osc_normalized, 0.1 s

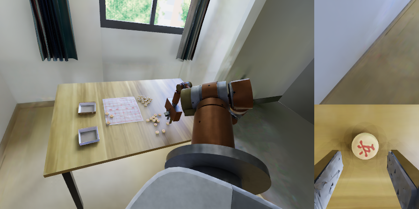R 315 -838 40, 0 0 -100, 75 -67 1, 32. L 611 471 -73, 65 2 -76, 2 -100 -1, 84. Base. Head -62 45. Camera 140 -46 778, 28 -74 -61, -87 -47 17

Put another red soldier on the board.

[-0.001, 0.005, -0.013, 0.000, 0.000, 0.000, 0.25, 0.000, 0.000, 0.000, 0.000, 0.000, 0.000, -0.98, 0.000, 0.000, 0.000, 0.000, 0.000]
